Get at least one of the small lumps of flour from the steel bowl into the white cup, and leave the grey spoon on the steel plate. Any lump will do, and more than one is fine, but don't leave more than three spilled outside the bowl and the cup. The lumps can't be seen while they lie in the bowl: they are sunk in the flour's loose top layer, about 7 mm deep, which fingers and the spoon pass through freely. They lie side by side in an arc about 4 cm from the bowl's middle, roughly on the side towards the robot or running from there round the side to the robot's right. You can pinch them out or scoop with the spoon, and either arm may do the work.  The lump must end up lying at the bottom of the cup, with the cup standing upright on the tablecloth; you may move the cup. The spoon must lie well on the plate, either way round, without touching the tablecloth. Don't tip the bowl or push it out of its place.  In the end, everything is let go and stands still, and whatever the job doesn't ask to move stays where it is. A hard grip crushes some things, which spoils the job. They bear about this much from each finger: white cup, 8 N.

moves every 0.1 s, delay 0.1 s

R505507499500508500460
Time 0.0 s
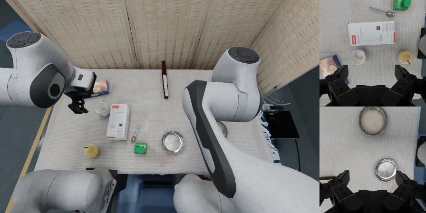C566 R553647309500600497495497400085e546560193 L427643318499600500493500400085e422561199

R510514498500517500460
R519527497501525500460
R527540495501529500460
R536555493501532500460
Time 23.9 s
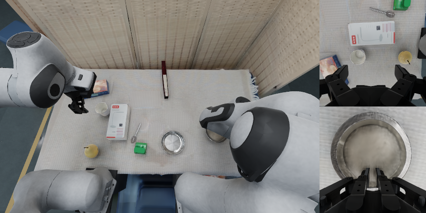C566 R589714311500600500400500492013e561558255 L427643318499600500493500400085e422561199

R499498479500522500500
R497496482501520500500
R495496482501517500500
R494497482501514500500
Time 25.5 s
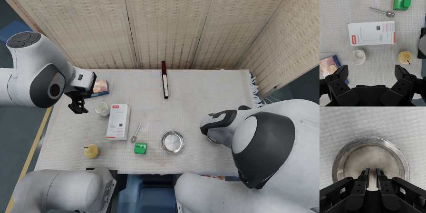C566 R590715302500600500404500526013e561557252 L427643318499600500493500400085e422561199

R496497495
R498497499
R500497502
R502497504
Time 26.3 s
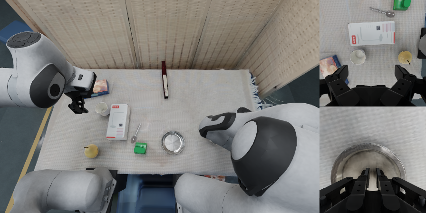C566 R588714300500600500404500527013e560556250 L427643318499600500493500400085e422561199

R502500502
R502500502
hold
hold
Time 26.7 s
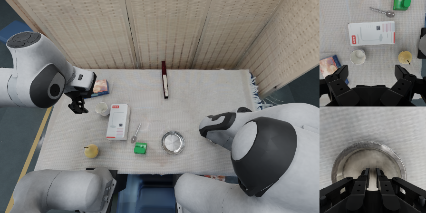C566 R588714300500600500404500527013e560556249 L427643318499600500493500400085e422561199

hold
hold
R500502499
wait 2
R501501496
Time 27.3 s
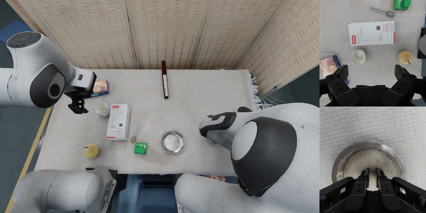C566 R588713300500600500404500527013e560556249 L427643318499600500493500400085e422561199

R501500494
R501500491
R501500489
R500500489
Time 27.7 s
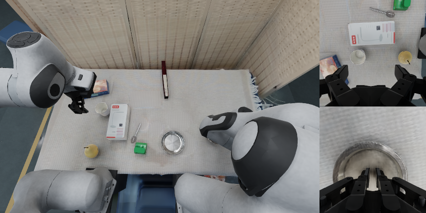C566 R589714300500600500404500527013e560556249 L427643318499600500493500400085e422561199

R500500489
R500501490
R500501491
R500502493
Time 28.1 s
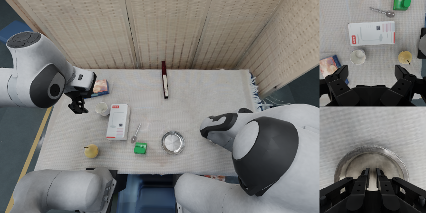C566 R589714298500600499404500528013e560556249 L427643318499600500493500400085e422561199

R500502494
R500503495
R500503495
R500503495
R501504496
R501504496
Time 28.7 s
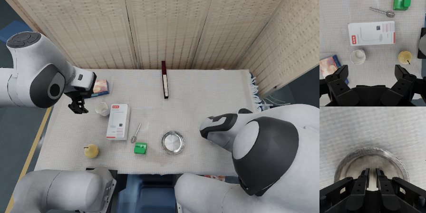C566 R589714297499600498404500528013e560556249 L427643318499600500493500400085e422561199

R501504497
R500503498
R500503498
R500503498
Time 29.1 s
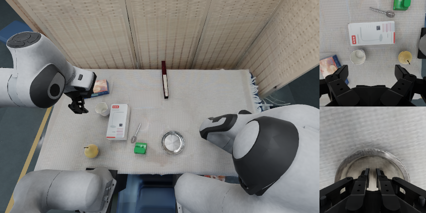C566 R589715297500600500404500527013e560556249 L427643318499600500493500400085e422561199

R500503498
R500503498
R500503498
R500503498
R500503500
R499503502
R499503505
R499503508
R498503511
R498503514
R498503515
R498503515
R498503513
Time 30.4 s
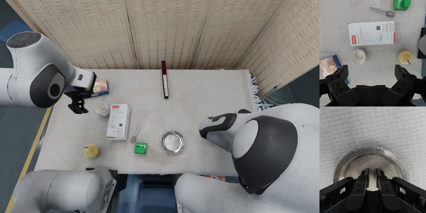C566 R589715298500600500404500526013e560556250 L427643318499600500493500400085e422561199

R498503511
R498503509
R498503509
R498501508
R498500507
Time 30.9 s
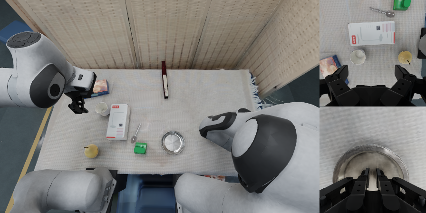C566 R589715300500600500403500526013e560556251 L427643318499600500493500400085e422561199

R497498505
R497497503
R497497502
R497498501
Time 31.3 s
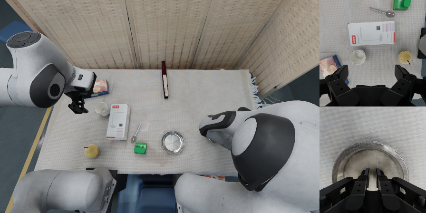C566 R589715301500600501404500527013e560557251 L427643318499600500493500400085e422561199

R497498500
R497498500
R497498500
R498498500
